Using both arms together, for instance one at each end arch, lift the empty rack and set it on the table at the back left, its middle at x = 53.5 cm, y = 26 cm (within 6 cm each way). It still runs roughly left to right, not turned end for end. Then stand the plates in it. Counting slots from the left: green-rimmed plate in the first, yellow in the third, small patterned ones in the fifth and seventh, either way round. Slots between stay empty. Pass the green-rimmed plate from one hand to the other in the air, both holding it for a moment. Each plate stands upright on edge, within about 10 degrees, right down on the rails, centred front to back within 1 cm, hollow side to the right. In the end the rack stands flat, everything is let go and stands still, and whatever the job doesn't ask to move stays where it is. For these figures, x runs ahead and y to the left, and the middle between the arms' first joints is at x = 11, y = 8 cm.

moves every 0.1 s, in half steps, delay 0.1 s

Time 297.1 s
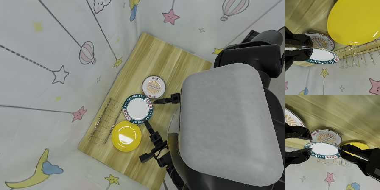C579 R520695273415552491449414493025e630619326 L501699246453551572479414547005e573620137

R596560571501538496500 L475474426478498540496
R583552578499540496500 L474474422474496541496
R576544582497542497500 L472474422472494541496
R556532566499532496500 L473474426471492537496
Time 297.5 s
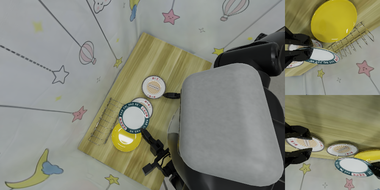C579 R539705291416552518449414510025e637615319 L494692229435545561506423563005e578611135

R539522545499522496500 L475478426469490536496e517474504
R520512524500510498500 L471478426467488536496e514484507
R512508508 L475478434468488532496
R509506502 L474478436466484530496
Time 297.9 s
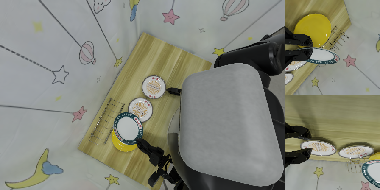C579 R542707296418552525450415515025e638614317 L488686215420538546519443580005e582607138

R509506502 L468478438464480531496
R507506503 L469480441465478528496e506520517
R507506503 L467480444465476526496e494528510
R507506503 L469478460464478524496
